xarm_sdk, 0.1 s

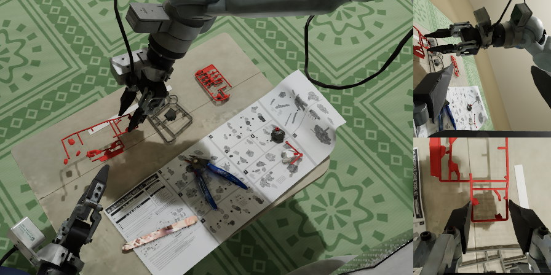R 553 57 54, -7 58 -81, 99 -4 -11, 38. L 408 157 195, 67 -73 -8, -25 -33 91, 79. Camera 52 183 950, 39 -23 -89, -51 -86 0
right.set_servo_cartesian([553.4, 56.7, 54.0, -172.1, -34.9, 83.3])
right.set_gripper_position(352)
left.set_servo_cartesian([407.6, 156.8, 195.3, 95.0, -24.1, 40.5])
left.set_gripper_position(732)

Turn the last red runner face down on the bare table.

right.set_servo_cartesian([555.6, 60.1, 41.2, -179.8, -30.5, 92.3])
right.set_gripper_position(0)
left.set_servo_cartesian([410.6, 155.3, 190.7, 95.8, -25.4, 39.7])
left.set_gripper_position(726)
